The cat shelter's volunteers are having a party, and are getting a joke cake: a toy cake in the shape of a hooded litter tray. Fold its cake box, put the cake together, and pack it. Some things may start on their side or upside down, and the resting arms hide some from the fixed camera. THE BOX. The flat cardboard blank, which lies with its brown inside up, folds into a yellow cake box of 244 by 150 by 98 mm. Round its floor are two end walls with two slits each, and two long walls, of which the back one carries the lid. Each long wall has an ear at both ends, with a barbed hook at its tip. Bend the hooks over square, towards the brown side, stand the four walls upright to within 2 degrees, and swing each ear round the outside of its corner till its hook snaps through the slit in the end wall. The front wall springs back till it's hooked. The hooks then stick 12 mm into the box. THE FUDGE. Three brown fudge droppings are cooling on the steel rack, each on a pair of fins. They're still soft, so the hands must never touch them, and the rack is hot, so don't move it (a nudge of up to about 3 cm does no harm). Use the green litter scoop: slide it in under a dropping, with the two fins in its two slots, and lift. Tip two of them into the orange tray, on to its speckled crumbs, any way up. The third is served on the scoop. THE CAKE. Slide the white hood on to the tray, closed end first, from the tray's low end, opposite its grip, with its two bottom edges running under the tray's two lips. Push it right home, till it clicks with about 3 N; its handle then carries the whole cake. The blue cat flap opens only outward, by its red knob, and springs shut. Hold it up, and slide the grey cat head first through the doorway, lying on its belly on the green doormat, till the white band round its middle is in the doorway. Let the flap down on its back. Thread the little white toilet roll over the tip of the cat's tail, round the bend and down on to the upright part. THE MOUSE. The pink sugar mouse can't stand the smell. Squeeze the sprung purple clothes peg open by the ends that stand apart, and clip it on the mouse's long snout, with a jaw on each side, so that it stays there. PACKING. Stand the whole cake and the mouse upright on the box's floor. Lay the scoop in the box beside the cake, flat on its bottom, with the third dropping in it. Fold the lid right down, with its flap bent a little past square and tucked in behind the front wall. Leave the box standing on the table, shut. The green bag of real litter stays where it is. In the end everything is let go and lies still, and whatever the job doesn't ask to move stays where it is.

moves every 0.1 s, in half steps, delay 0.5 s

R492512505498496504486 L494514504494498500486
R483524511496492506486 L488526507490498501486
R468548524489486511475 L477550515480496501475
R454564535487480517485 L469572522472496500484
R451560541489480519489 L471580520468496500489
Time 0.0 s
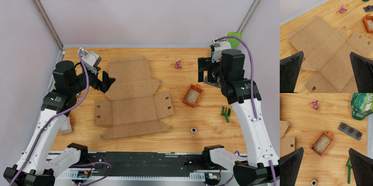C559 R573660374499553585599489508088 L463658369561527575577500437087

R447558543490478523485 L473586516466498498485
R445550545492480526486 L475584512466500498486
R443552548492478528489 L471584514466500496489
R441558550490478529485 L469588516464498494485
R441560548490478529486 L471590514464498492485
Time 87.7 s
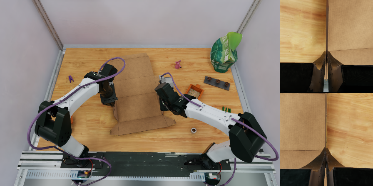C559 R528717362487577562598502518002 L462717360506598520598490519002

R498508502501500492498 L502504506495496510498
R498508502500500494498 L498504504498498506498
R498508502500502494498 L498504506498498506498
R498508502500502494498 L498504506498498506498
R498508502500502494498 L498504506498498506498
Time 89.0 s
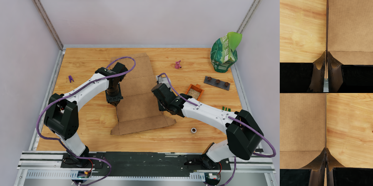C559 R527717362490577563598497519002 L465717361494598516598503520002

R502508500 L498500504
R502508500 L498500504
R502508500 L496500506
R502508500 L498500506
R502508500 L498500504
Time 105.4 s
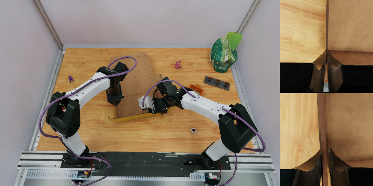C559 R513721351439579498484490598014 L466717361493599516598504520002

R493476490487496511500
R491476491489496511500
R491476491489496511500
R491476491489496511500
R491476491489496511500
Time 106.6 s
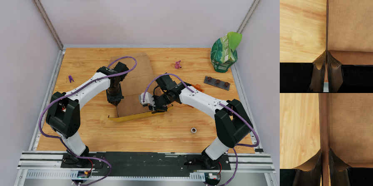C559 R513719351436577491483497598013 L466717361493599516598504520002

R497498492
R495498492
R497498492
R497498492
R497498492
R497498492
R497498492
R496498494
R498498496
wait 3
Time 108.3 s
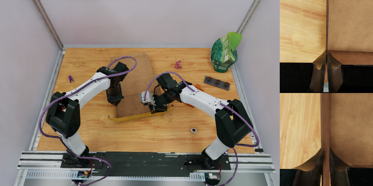C559 R512718350434574488481500598013 L466717361493599516598504520002

R504504494
R504504494
R504504494
R504504494
R504504494
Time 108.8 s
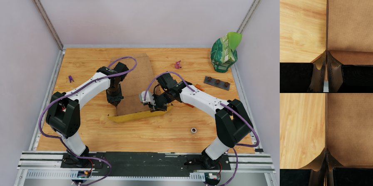C559 R511718351433574489481498598002 L465717361493599515598504520002

R504504494
R504504494
R504504496
R504504496
R504504496
R502504496
R504504494
R504504496
R502504496
R502504496
R504504496
R504504496 L500500502502500500522
R502504496 L500500502502500500522
R502504496 L502500502500500500519
R502502496 L506500496
R502502496 L508500495496500494500
R500502496 L510500495496500494500
R500502496 L510500495496500494500
R502502496 L512500493496500494500
R502502496 L510500495496500494500
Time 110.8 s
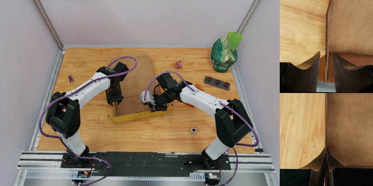C559 R512718350434574488481499598002 L464717362490598517598507520023

R502502496 L510492493496500494500
R502502496 L510482493494500494500
R500502496 L511464491495502492500
R500502498 L511446491495502492500
R500502496 L513438491495502492500
R502502498 L511436487495502492500
R500502498 L509454483492502493500
R500502498 L507470480492502493500
R500502498 L507482480492502493500
L509488485492502493500
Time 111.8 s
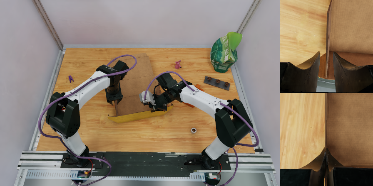C559 R512718350434574488481499598002 L464714363489598517598507521023

L509488489494502494500
L511488489495502492500
L511488491495502492500
L513488491495502492500
L513488491497502492500
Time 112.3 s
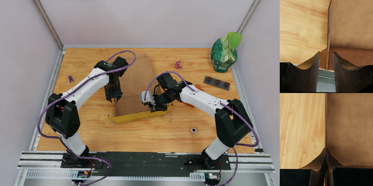C559 R512718350434574488481499598002 L464708362489598517598507521023

L515488489497502492500
L513488491497502492500
L513488491497502492500
L511488491497502492500
L513488491497502492500
L513488491497502492500
L513488491497502492500
L513488491497502492500
L513488491497502492500
L510488493497502492500
L510490493497502492500
L508492495496500494500
L506496494
L506498496
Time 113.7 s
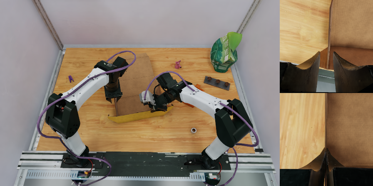C559 R512718350434574488481500598002 L464708362489598516598508521023

L506500496
L506500498
L504484494498496496514
L505470492498492496514
L503442484498482496529
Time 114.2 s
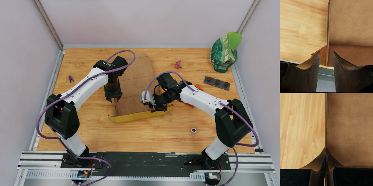C559 R512718350434574488481500598002 L465707361491598516598506520023

L502420476498472496520
L496422464498462496533
L493432453498454498520
L490468443496450500526
L490492445496446502513
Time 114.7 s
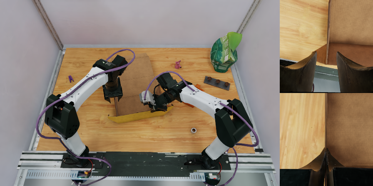C559 R512718350434574488481500598002 L465703361491598516597505523041

L489528451498444502511
L487558455498444504500
L490578465498452504500
L499574484502462502500
L504564498504472500500
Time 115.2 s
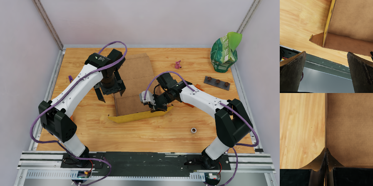C559 R512718350434574488481500598002 L465691357492598517590500543081

L506554504506480500500
L506546504506484500500
L504534504504490502500
L502532502504492502500
L500530502502494502500
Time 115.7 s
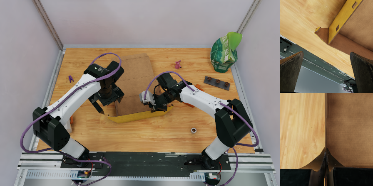C559 R512718350434574488481500598002 L462700348486598512574502567087

L498536498500494504500
L498536496500494504500
L498536496500494504500
L498530496
L498522498
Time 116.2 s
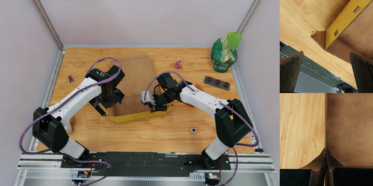C559 R512718350434574488481500598002 L463704348487598513569499572087

L498518500
L496518498
L496516496
L496512498
L496512496
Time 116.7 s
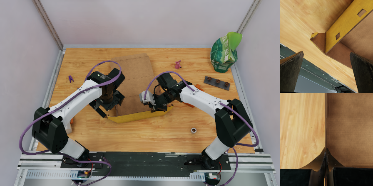C559 R512718350434574488481500598002 L463707348487598513567499575087

L496512496
L496512496
L496512496
L496512496
L496510496
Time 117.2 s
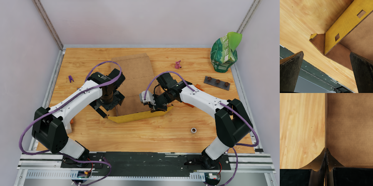C559 R512718350434574488481500598002 L463708348486598514566499575087

L498506498
hold
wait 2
L500506502
L500512502
L502522504
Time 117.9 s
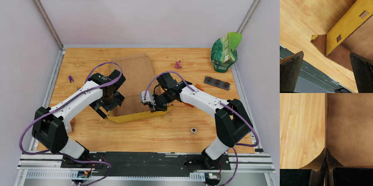C559 R512718350434574488481500598002 L463709348485598514566500575087

L502530504
L503536508
L503538510
L503534510
L503530510
L503520508
L501516508
L499512510
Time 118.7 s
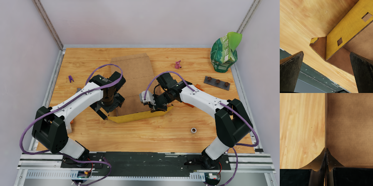C559 R512718350434574488481500598002 L463713348485598514566500575087

L499512512
L499510522496498504495
L500508528496500502495
L502502532498500502495
L506496536500500500490
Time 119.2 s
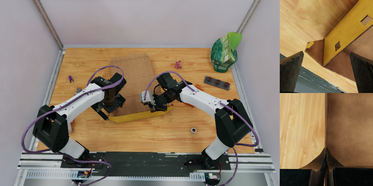C559 R512718350434574488481500598002 L464715349486598515566498575087

L506492536502500498495
L510492537502502498490
L512492535502502496490
L514492535502502496495
L516494533502500494495
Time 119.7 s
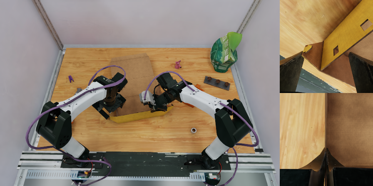C559 R512718350434574488481500598002 L464718350483598512566502575080

L514494529
L510494525
L511494523
L511494523
L511494523
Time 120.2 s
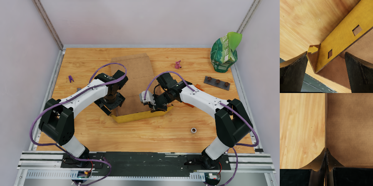C559 R512718350434574488481500598002 L464717353482598513566502575068

L511494523
L509494523
L509494519
L505496510
L506498506
L506498506
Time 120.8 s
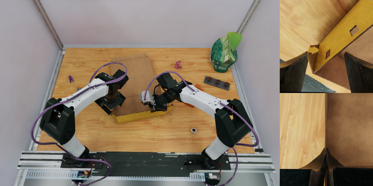C559 R512718350434574488481500598002 L464717354482598513566502575066

L506498506
L506498506
L506498506
L506498506
L506498506
L506498506
L506498506
L506498506
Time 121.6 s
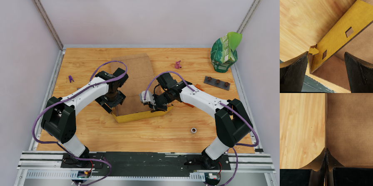C559 R512718350434574488481500598002 L465717356483598513566502575066

L504498504
L502498504
hold
L502498502
L502498502
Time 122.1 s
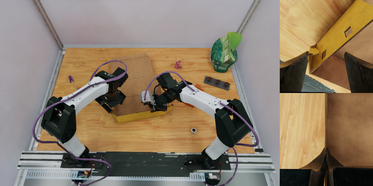C559 R512718350434574488481500598002 L465717356484598513567501575066

L502498502
L502498502
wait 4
L504498506500500500493
L503498508500500500493
L503500508500500500491
L500502504500500500495
L498504500498500502492
L498504498498500502494
L496504498498500502491
L496504496498500502494
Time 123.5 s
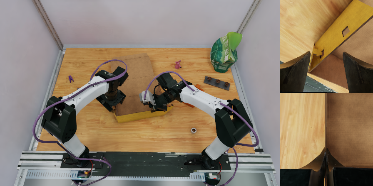C559 R512718350434574488482499598002 L466716357485598513567500575060

L496504496498500502490
L498504496500498500493
L498504496500498500489
L500504496500498500493
L502504496500498500489
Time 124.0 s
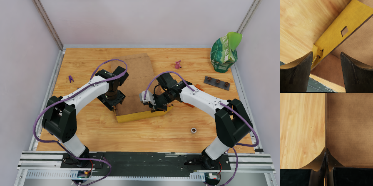C559 R512718350434574488482499598002 L466716357485598513567500574049

L504504496502498498493
L504504494502498498492
L506504496
L506504496
L504504496
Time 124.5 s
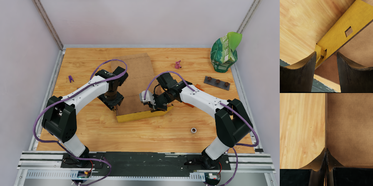C559 R512718351434574488482499598002 L465716356483598512567502574036

L504504498502498496493
L504504498502498496493
L504504498502498496486
L500504494502498498486
L501504492502498498493
L501504492502496498493
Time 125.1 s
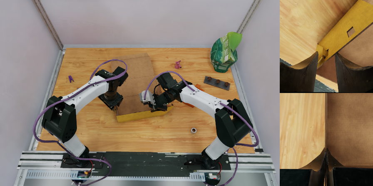C559 R512718351434574488482499598002 L464716356483598512567503574030

L500504494502494498493
L500504494502494498490
L498504494502494498490
L500504494502494498490
L500504494502494498490
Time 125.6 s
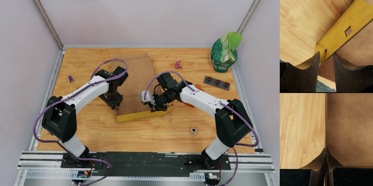C559 R512718351434574488482499598002 L465716357484598513568502573024

L500504494502492498490
L500504494502492498520
L500504494502492498520
L498504494500494498518
L491506481
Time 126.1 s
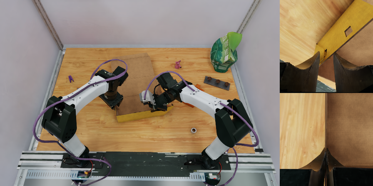C559 R512718351434574488482499598002 L465716357484598513568502573024

L491506479496498504500
L491506479496498504500
L491506481494498504500
L491506481494500504500
L491506481494500504500
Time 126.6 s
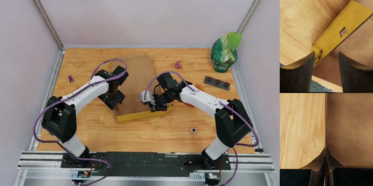C559 R512718351434574488482499598002 L466716358486598515567498575043

L491500481494500504500
L491496481494500504500
L491482481494500504500
L491470479494500504500
L491458479494500504500
L491448481
L491452479494502504500
L487460477494502504500
L484476471492502505500
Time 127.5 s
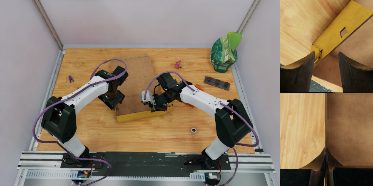C559 R512718350434574488482499598002 L466716358485598515566498575043

L482486467490502507500
L484490469490502507500
L484490471490502507500
L486490473490502507500
L486490473492502505500
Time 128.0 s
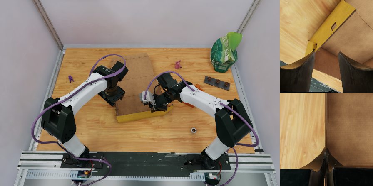C559 R512718350434574488481499598002 L467709360487598518565494576043

L486492473492502505500
L486492473492502505500
L486494473492502505500
L486492473492502505500
L486492473492502505500
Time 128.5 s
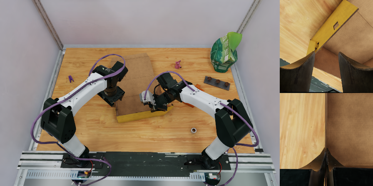C559 R512718350434574488481499598002 L467709360487598517565495576043

L486494473492502505500
L486494473492502505500
L486494473492502505500
L486494473492502505500
L485482481490504501500
L485470489490504495500
L483454513491506483500
L482440535494508472500
L479444549496512462500
L483456553499518456500
L491478552499524454500
L498488556503528452500
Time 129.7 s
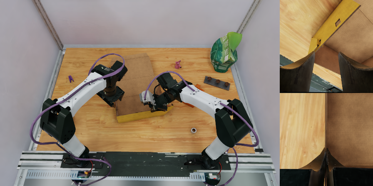C559 R512718350434574488481499598002 L467706359489598515565495576043

L504498568511530451500
L507506575517530451500
L507514579523530451500
L507518581527530452500
L505528578531530454500
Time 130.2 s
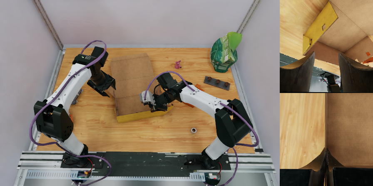C559 R512718350434574488481499598002 L460696370515597517562477575043

L503538576531530456500
L503544574535532458500
L503544578539530460500
L501548578544530463500
L499552576546530463500
